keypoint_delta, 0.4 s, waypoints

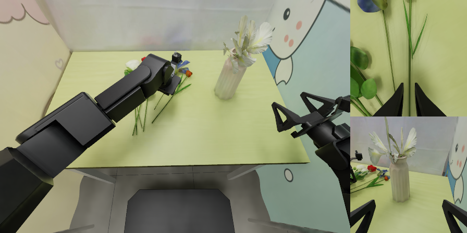R 327 359 255, -35 9 93, 94 0 35, 99. L -23 475 387, 16 95 28, 86 1 -51, 16. Base. Camera 547, 0 87 49, 100 0 0

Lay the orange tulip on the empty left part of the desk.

R500500500496500498504500501 L513523509497504481490505486 B500500500
